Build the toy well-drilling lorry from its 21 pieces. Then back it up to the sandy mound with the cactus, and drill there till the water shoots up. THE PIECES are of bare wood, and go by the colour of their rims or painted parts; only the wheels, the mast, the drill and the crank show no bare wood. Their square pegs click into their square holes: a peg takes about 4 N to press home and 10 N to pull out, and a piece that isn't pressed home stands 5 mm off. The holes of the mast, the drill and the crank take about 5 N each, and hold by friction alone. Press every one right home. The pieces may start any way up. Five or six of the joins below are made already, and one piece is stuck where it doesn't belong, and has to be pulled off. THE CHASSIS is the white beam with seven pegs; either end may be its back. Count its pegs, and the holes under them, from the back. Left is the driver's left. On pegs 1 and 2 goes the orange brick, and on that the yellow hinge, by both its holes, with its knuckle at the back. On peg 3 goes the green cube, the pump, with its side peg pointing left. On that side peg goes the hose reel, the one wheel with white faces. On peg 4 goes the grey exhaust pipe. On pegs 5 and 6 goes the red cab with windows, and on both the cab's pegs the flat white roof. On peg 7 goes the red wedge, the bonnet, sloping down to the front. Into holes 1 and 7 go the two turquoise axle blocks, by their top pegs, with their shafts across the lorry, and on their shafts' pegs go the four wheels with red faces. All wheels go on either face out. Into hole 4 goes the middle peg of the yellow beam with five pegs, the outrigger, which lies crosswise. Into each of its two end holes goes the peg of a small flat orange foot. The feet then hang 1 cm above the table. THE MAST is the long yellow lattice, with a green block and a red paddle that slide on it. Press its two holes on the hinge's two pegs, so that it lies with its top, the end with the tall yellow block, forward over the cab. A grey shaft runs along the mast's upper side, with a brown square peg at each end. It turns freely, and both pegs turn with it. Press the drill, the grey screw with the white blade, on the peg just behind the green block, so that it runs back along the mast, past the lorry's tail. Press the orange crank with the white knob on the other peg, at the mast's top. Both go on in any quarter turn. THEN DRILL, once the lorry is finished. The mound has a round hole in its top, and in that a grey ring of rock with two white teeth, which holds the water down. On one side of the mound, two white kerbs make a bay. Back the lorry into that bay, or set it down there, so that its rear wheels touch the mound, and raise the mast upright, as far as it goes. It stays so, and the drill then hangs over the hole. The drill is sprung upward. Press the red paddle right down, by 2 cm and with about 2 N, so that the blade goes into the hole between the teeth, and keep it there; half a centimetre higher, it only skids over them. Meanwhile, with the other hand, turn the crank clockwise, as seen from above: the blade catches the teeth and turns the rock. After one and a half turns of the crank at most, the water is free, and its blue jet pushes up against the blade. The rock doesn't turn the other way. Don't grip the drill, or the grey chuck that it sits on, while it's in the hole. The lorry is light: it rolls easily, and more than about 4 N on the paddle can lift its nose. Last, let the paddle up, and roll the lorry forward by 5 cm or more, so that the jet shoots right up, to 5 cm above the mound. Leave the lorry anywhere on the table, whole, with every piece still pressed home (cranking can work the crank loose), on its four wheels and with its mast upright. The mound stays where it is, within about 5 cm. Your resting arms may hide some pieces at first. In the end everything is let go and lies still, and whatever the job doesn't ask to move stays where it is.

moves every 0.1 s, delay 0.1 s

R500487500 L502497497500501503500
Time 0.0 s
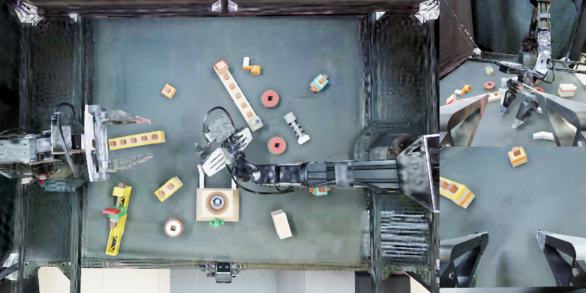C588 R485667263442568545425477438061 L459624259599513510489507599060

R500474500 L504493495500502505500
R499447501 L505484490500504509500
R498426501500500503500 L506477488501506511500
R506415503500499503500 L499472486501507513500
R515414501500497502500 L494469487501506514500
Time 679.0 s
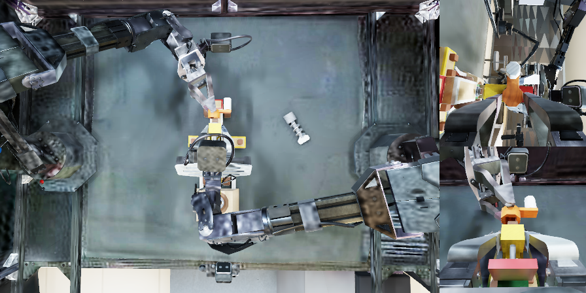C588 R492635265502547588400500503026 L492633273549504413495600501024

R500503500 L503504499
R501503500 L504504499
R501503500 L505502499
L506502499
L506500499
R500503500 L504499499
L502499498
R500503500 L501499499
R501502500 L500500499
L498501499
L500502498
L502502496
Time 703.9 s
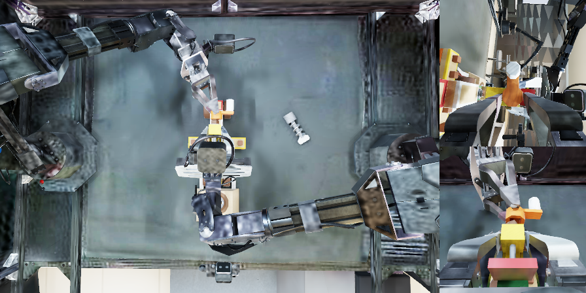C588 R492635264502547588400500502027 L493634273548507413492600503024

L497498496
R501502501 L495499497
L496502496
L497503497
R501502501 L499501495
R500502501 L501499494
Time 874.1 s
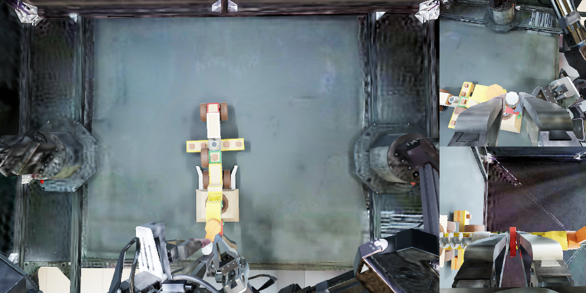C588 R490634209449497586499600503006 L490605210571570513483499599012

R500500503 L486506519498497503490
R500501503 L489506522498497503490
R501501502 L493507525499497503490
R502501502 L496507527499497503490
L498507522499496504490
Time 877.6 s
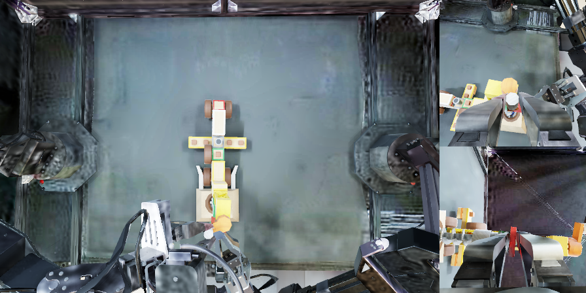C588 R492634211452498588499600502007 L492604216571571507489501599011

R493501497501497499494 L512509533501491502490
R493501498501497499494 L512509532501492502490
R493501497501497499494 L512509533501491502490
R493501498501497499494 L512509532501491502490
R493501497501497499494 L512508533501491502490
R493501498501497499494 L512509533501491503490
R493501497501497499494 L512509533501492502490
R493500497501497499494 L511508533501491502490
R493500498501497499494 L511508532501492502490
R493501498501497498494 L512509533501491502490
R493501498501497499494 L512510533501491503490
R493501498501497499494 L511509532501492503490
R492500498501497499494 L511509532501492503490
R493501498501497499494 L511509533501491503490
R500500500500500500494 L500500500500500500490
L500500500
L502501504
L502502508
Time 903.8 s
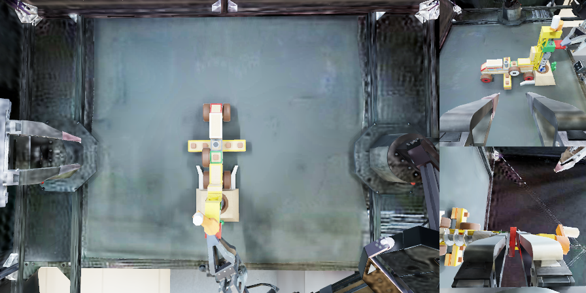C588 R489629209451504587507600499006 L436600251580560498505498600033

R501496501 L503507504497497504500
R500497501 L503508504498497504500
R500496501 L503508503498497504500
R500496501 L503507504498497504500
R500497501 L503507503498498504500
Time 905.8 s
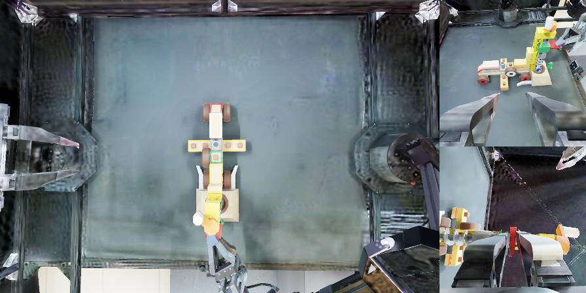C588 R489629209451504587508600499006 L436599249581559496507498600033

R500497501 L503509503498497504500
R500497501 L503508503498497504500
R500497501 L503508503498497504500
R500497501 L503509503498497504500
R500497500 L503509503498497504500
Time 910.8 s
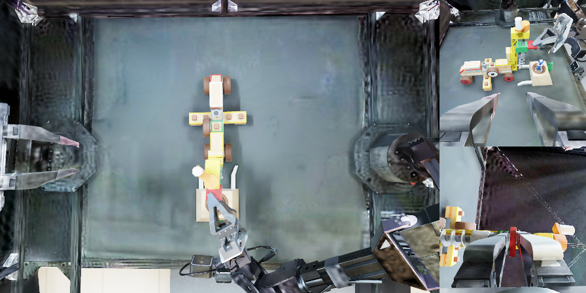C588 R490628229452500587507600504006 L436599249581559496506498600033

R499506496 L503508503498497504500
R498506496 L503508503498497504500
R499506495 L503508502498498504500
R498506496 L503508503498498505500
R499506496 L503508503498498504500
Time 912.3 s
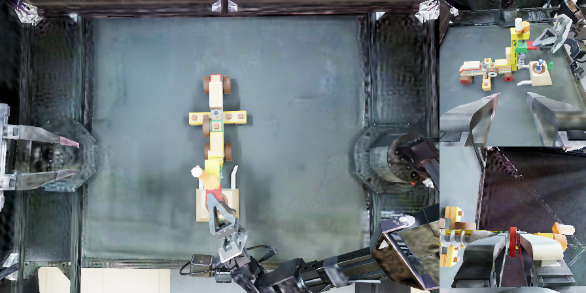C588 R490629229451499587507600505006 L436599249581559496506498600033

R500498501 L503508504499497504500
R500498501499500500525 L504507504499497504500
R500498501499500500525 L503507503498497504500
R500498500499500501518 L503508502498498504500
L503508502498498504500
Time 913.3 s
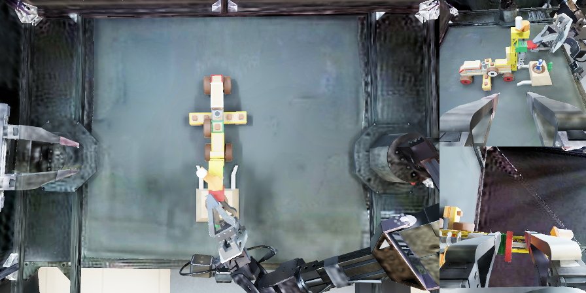C588 R490628229451499587507600505030 L436599249581559496506498600033

R507499490 L503508503499497504500
R513498479499500499500 L503508503498497504500
R530482471497498492500 L504507502498498504500
R543467467494497485500 L503508503498498504500
R554458472492494479500 L503508504498497504500
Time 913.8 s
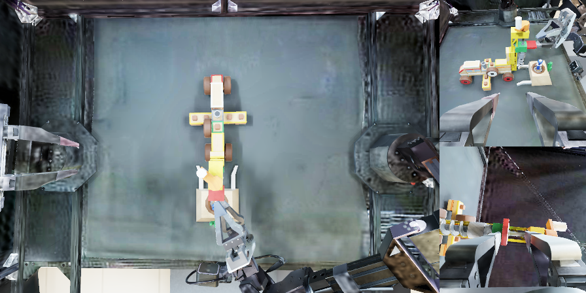C588 R496624224452504588513599502030 L436599249581559496507498600033

R560460477491492476500 L503507504498497504500
R564465484491489473500 L504508504498497504500
R567470488491486472500 L503508504499497504500
R566479501487484472500 L503508504499497504500
R563486513483485473500 L504507503498497504500
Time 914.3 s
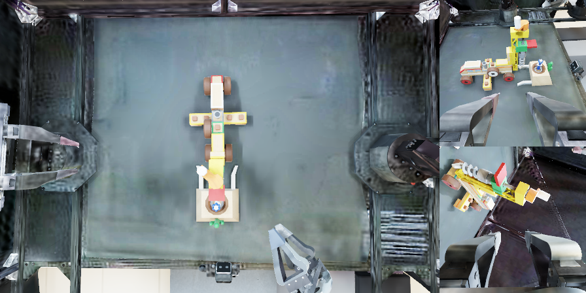C588 R522606217447536577548587493030 L436599249581559496506498600033

R548500530475492480500 L503508503498497504500
R535511541470500487500 L503508503498497504500
R524517544467508495500 L503508503498497504500
R519518541467513499500 L503508502498498504500
R518517531467514503500 L503508502498498504500
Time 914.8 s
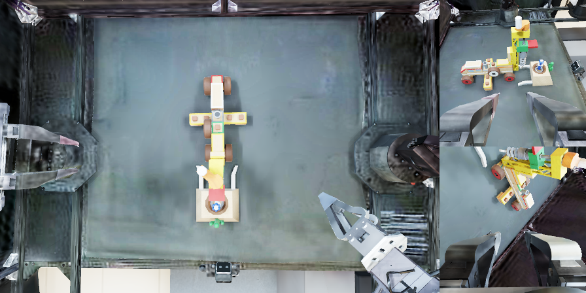C588 R541604233453573550562568460030 L436599249581559497506498600033

R517515525467515506500 L503508503498497504500
R517511518468515509500 L504507504498497504500
R516509514468515510500 L503507503498497504500
R514506510469515512500 L503508503498497504500
R513504507470515514500 L503508503498497504500
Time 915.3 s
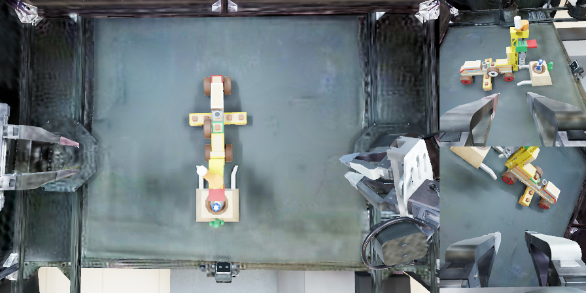C588 R551605245448583521537544418030 L436599249581559496506498600033

R511501504472515515500 L503507503499498504500
R509498502473515516500 L503508503498498504500
R506497501476513515500 L503508503498498504500
R503497500480511514500 L503508504498497504500
R500499499484509510500 L503507504498497504500
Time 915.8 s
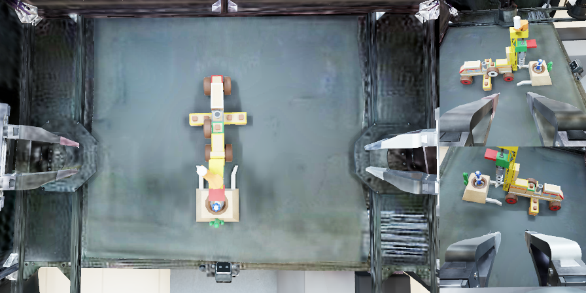C588 R558601248428569505507514401030 L436599249581559496507498600033

R498501498488506507500 L503508503498497504500
R495505497493503502500 L504507503498497504500
R493507498497501499500 L503508503498497504500
R492509497499499497500 L503508503498497504500
R491508497499498497500 L503508503499497504500
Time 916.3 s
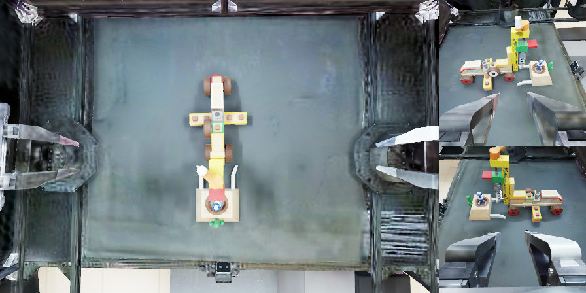C588 R560599249420560503497501400030 L436599249581559496506498600033

R491509497499498496500 L503508503498498504500
R492509498499499496500 L504508502498498504500
R492509498500499496500 L503508504498497504500
R491509497500498496500 L503508503498497504500
R492509496500498496500 L503508503498497504500
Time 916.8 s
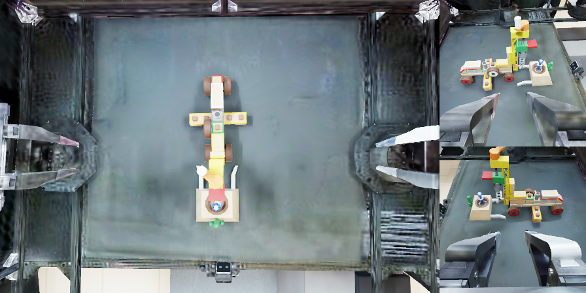C588 R560599249420560503497501400030 L436599249581559496506498600033

R491509497500498496500 L503508503498497504500
R491510497500498496500 L503508503498498504500
R491509497500498496500 L504507502498498504500
R491510497500498496500 L503508503498497504500
R491509497500498496500 L503507503498497504500
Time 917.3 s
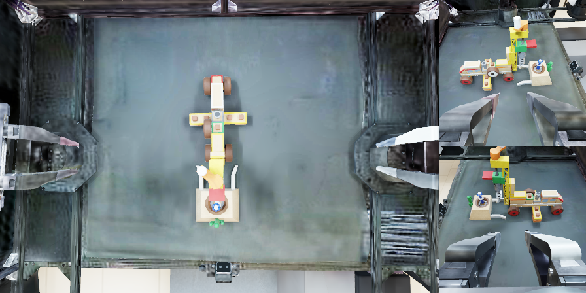C588 R560599249420560503497501400030 L436599249581559496507498600033

R492509497500498496500 L503508503499497505500
R492509497500498496500 L503508503498497505500
R492509497500498496500 L503508502498498504500
R492509497500498496500 L504507503498498504500
R491509497500498496500 L504506504499497504500
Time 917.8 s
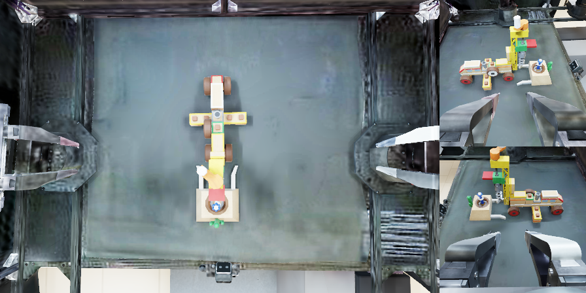C588 R560599249420560503497501400030 L436600249580559496507498600033

R492509497499498496500 L504507504499497504500
R491509497500498496500 L504506503498497504500
R491509498500499496500 L504507503498497504500
R492510498500499496500 L504507503498497504500
R491509497500498496500 L504507503498497504500
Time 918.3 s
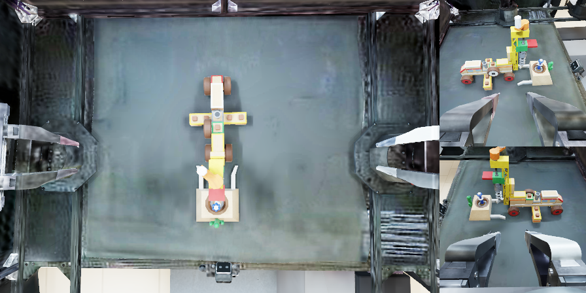C588 R560599249420560503497501400030 L436600249580559496506498600033

R491509497500498496500 L504507503498498504500
R491509497499498496500 L504508503498497504500
R492509497499498496500 L504507503498497504500
R491509498500499496500 L504507504498497504500
R491509498500499496500 L504507503498498504500
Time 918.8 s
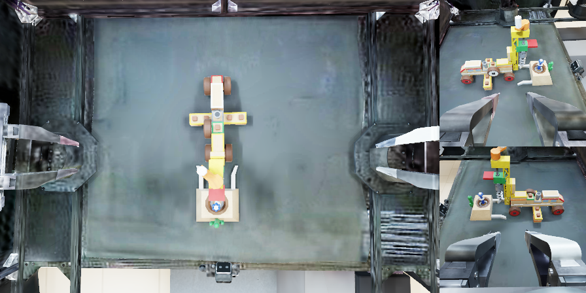C588 R560599249420560503497501400030 L436600249580559496506498600033

R491509497500498496500 L504507503498497504500
R492509497500498496500 L504507504498497504500
R491509498500498496500 L504507503498497504500
R491509497500498496500 L504508503499497504500
R491509497500499496500 L504507503498497504500
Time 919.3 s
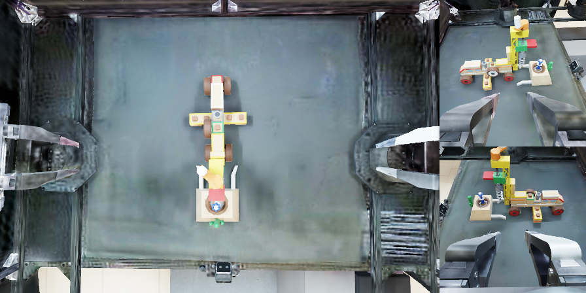C588 R560599248420560503497501400030 L436600249580559496506498600033

R491509497500498496500 L504507502498498504500
R492508496500498496500 L504507503498497504500
R491509498500498496500 L504507504499497504500
R491509498500498496500 L504507504498497504500
R491509497500498496500 L504507503498497504500
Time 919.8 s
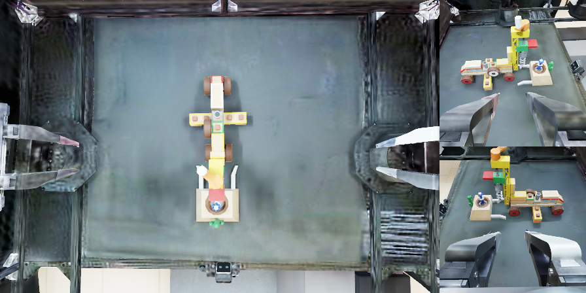C588 R560599248420560503497501400030 L436599249580559496506498600033

R491509498500499496500 L504507503498497504500
R491509497499499496500 L504507503498497504500
R491509497499498496500 L503507503498498504500
R491509497499498496500 L504507503498498504500
R491509498500499496500 L504508504499497504500
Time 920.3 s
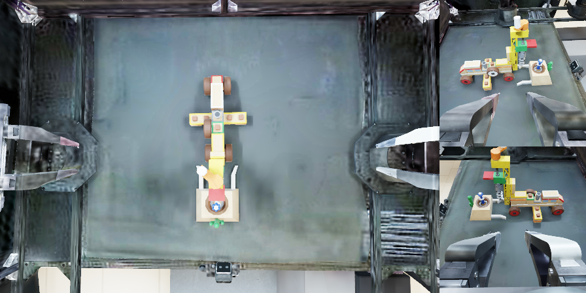C588 R560599248420560503497501400030 L436599249580559496507498600033

R491509498500499496500 L504507504498497504500
R491509496500498496500 L504507503498497504500
R492509496500498496500 L504507503498497504500
R491509497500498496500 L504507504498497504500
R492509497500498496500 L504507502498498504500
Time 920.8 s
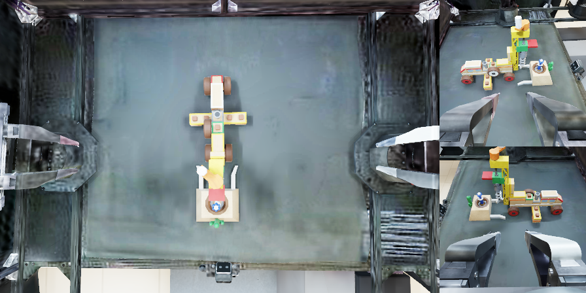C588 R560599249420560503497501400030 L436599249580559496506498600033

R492509497499498496500 L504507503498497504500
R491509498500498496500 L504507504499497504500
R491509498500499496500 L504507503498497504500
R491509497500499496500 L504507502498498504500
R491509497500498496500 L504507502498498504500
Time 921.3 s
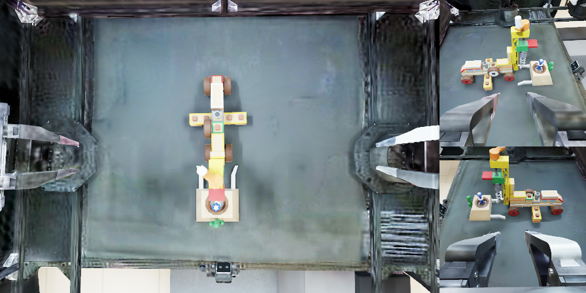C588 R560599249420560503497501400030 L436599249580559496506498600033

R491509496499498496500 L504507503498497504500
R492509497500498496500 L504507504498497504500
R491509498500498496500 L504507503498497504500
R492508497500498496500 L504507504498497504500
R491509498500499496500 L503508503498497504500
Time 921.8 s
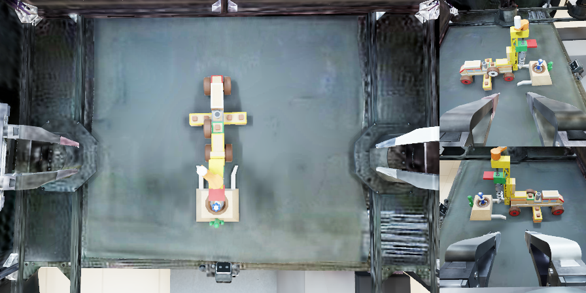C588 R560599248420560503497501400030 L436599249580559496506498600033

R492508498500498496500 L504507503498497504500
R491509496500498496500 L504507503498497504500
R491509498500498496500 L504507503498497504500
R491509497500498496500 L504507502499498504500
R491509497499498496500 L503508502498498504500
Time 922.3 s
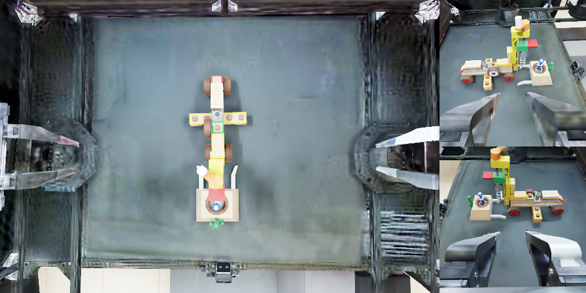C588 R560599248420560503497501400030 L436599249580559497506498600033

R491509497499498496500 L504507502498498504500
R491509498500499496500 L504507503498497504500
R491508498500499496500 L504507504498497504500
R492509497500498496500 L503508504498497504500
R491509497500498496500 L504507504498497504500
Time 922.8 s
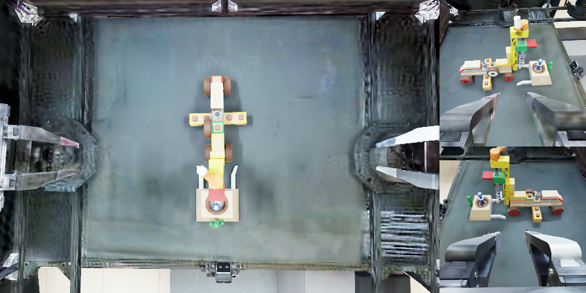C588 R560599249420560503497501400030 L436599249580559496507498600033

R491509497500498496500 L504507504499497504500
R492508497500498496500 L504507504499497504500
R492509497500498496500 L504507503498497504500
R491509497500499496500 L504507503498497504500
R491509497500499496500 L504508503498497504500
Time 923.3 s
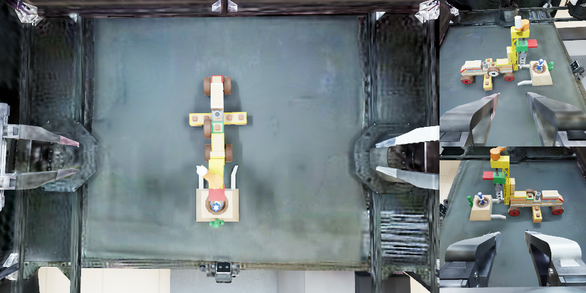C588 R560599249420560503497501400030 L436599249580559496506498600033

R491509497500498496500 L504507503498498504500
R491509497500498496500 L504507502498498504500
R491510498500498496500 L504507503498497504500
R491508498500498496500 L503507503498497504500
R492509498500499496500 L503508503498497504500
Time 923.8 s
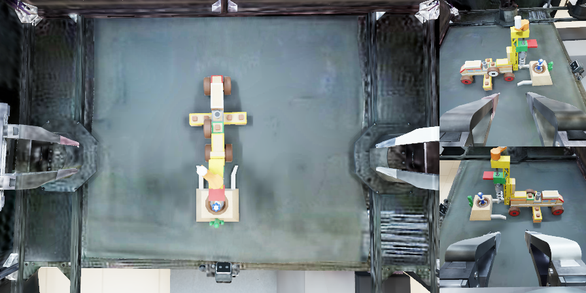C588 R560599248420560503497501400030 L436599249580559496506498600033

R492508498499499496500 L504507503498497504500
R492508497499498496500 L503508503498497504500
R491509497500498496500 L504507503498498504500
R491509498500499496500 L504507503498498504500
R491508497500498496500 L504507503498497504500
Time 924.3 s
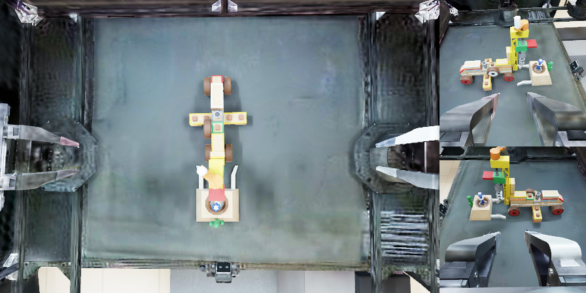C588 R560599249420560503497501400030 L436599249580559496507498600033

R491509497500498496500 L504507504498497504500
R491508497500498496500 L504507503499497504500
R491509497500498496500 L504507503499497504500
R491509497500498496500 L503508503498497504500
R491509497500498496500 L504507503498498504500
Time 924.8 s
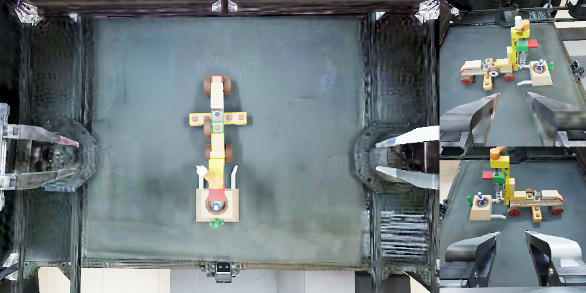C588 R560599249420560503497501400030 L436599249581559496506498600033

R491509497500498496500 L503508503498497504500
R491509497500498496500 L503508504498497504500
R491508497500498496500 L504507503498497504500
R492508497500498496500 L504507503498497504500
R491509497500498496500 L503507503498497504500
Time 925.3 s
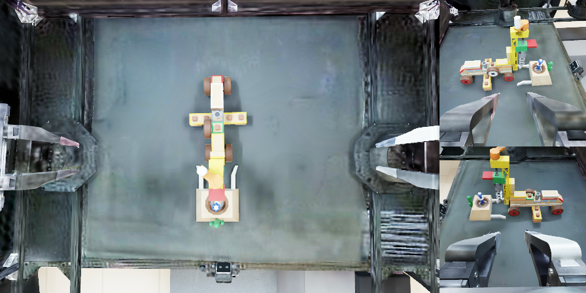C588 R560599249420560503497501400030 L436599249580559496506498600033

R491508497500498496500 L504507503498497504500
R491509497500498496500 L504507503498498504500
R491509497500498496500 L506510505503498506527
R492508497500498496500 L509515508507498509527
R491509497500498496500 L516528513514497518516
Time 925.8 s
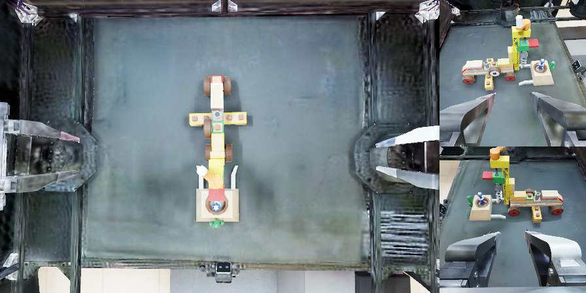C588 R560599249420560503497501400030 L436600250580560498506495600051

R491509497500498496500 L521537519519495524500
R491509497500498496500 L526537523525493525500
R491509497500498496500 L527534523528493524500
R492508497500498496500 L529526520531493520500
R491509497500498496500 L530521519533494517500
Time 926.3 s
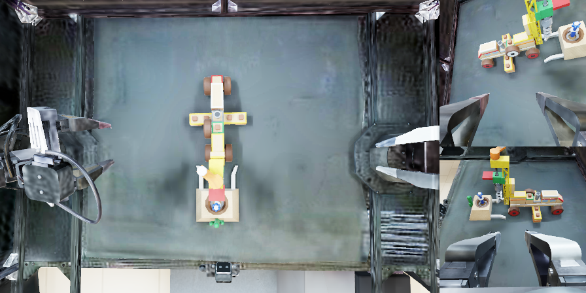C588 R560599249420560503497501400030 L445614256559577525508464593060

R491508497500498496500 L533513513535496512500
R491508497500498496500 L536507508536497508500
R492509497500498496500 L539501497537499503500
R491509497500498496500 L540497490537501499500
R491509497500498496500 L540495478536504495500
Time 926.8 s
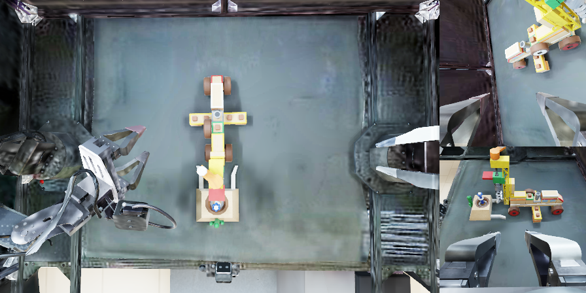C588 R560599249420560503497501400030 L460617256552559562516422561060

R492509497500498496500 L540493470534506492500
R491509497500498496500 L536493462531509489500
R492508497500498496500 L533493456529510487500
R491508498500498496500 L526495458523510487500
R491509497500498496500 L521498462519509489500
